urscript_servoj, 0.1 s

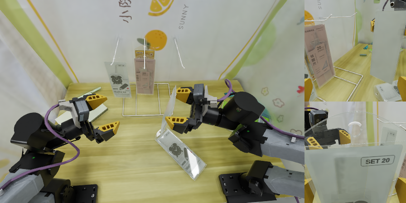R joints 41 66 25 41 -30 0, 213 -36 256, 32 95 1, 95 -32 1, 84. L joints -9 44 11 35 54 0, 217 160 234, 46 -89 3, -89 -46 -4, 92. Camera -13 54 620, 56 -7 -83, -7 -100 3
servoj([0.7142, 1.1437, 0.4441, 0.7131, -0.5295, 0.0036]) # right
rq_move(25) # right
servoj([-0.1598, 0.7741, 0.1986, 0.6183, 0.9341, 0.0081]) # left
rq_move(2) # left

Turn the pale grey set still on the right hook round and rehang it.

servoj([0.7642, 1.1118, 0.4119, 0.6834, -0.3103, 0.0184]) # right
rq_move(75) # right
servoj([0.0139, 0.6136, 0.1981, 0.4091, 1.0237, 0.0042]) # left
rq_move(0) # left
